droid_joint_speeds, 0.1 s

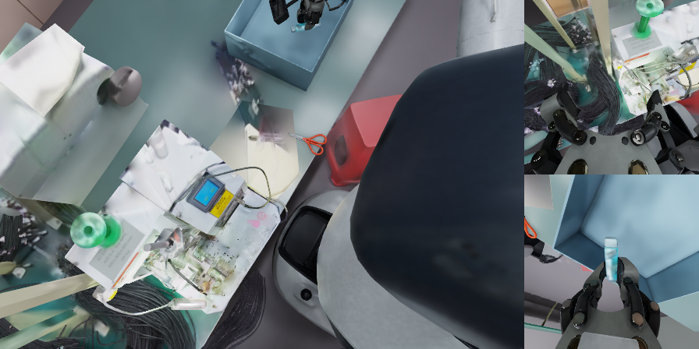R joints 33 -29 -59 -67 2 -42 50, 420 -514 170, 1 8 -100, 68 -73 -5, 19. L joints 101 -53 -145 -120 11 -32 -80, 357 450 373, 76 -30 -57, -38 -92 -1, 121. Camera 227 76 975, 9 -15 -98, -86 -51 0

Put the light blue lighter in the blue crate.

[-0.09, -0.06, 0.01, 0.20, 0.12, -0.04, 0.00, 0.95, 0.00, 0.00, 0.00, 0.00, 0.00, 0.00, 0.00, 0.00]
